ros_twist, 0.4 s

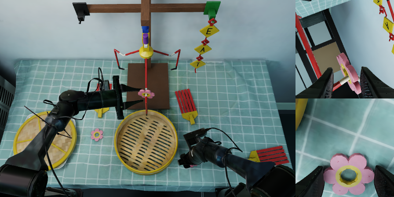R 148 -180 15, 1 1 -100, 31 -95 -1, 56. L 316 30 278, 22 -94 -26, 92 11 38, 30. Camera 0 -10 949, 41 1 -91, 0 -100 -1

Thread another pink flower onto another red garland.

right_twist: {linear: {x: -0.004, y: -0.002, z: 0.029}, angular: {x: -0.01, y: 0.02, z: 0.00}}
right_gripper: {position: 0.045}
left_twist: {linear: {x: -0.023, y: 0.081, z: 0.013}, angular: {x: 0.08, y: -0.02, z: 0.02}}
left_gripper: {position: 0.030}
